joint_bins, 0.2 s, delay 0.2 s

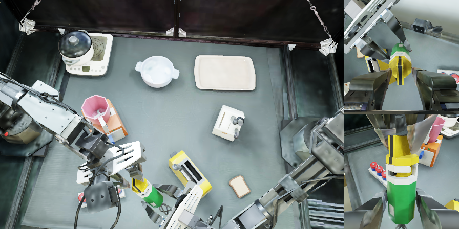R joints 42 23 1 -65 63 -76, -208 24 171, 42 73 -54, 87 -50 0, 38. L joints -24 -2 10 -3 52 49, -187 60 231, -25 -44 -86, -34 87 -35, 31. Camera -305 -25 877, 41 1 -91, 7 -100 2

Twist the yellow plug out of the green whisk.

128 128 128 128 128 128 0 128 128 128 128 128 128 113
